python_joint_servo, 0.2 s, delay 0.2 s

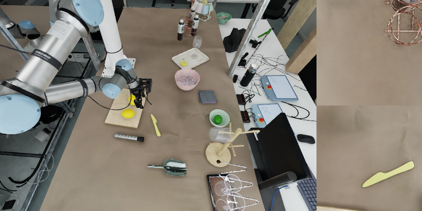R joints 35 -124 134 -55 101 66, 296 -521 195, 23 -2 -97, -2 -100 1, 88. L joints -86 -86 -99 -85 -134 -9, 449 804 212, -7 3 -100, 12 -99 -4, 88. Camera 442 -1123 1026, -5 58 -82, 100 7 -1
right.servo_j([0.619, -2.160, 2.335, -0.952, 1.756, 1.151])
right.gripper.move(0.088)
left.servo_j([-1.501, -1.498, -1.722, -1.475, -2.335, -0.151])
left.gripper.move(0.088)

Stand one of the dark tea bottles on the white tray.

right.servo_j([0.706, -2.107, 2.337, -1.027, 1.845, 1.088])
right.gripper.move(0.087)
